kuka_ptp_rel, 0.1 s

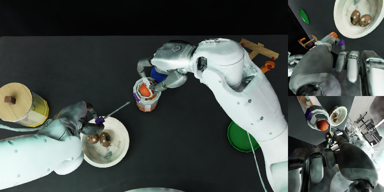R joints 60 -29 47 90 -113 48 14, 457 -3 260, -25 45 -86, -87 -50 -1, 27, tips -52 -74 198, -49 -111 198, -26 -72 102, -8 -80 92, 10 -87 83. L joints 143 -36 -73 128 -15 -33 -26, 365 150 158, -9 -44 -89, 76 55 -35, 12, tips -40 87 189, -42 109 190, -23 77 100, -6 82 91, 13 89 80. Camera 243 18 951, 24 -1 -97, -3 -100 0

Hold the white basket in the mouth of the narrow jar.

R: PTP_REL {A1 -0.27, A2 -0.25, A3 -0.62, A4 -0.19, A5 -0.12, A6 -0.92, A7 0.32}
R: GRIP(0.0)
L: PTP_REL {A1 -0.13, A2 0.09, A3 0.12, A4 -0.02, A5 0.06, A6 -0.13, A7 -0.01}
L: GRIP(0.0)
